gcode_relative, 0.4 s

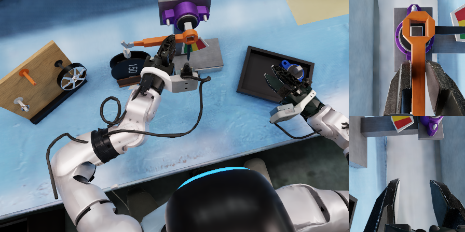R 284 -251 182, 86 51 0, 4 -7 100, 33. L 380 -24 252, 83 -55 -10, -11 1 -99, 14. Camera 80 40 720, 27 -6 -96, -23 -97 0

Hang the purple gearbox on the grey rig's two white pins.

T1 G91 G1 X0.0 Y0.0 Z0.0 A0.0 B0.0 C0.0 S34.3
T2 G91 G1 X3.7 Y-0.2 Z-0.7 A0.0 B0.0 C0.0 S0.0
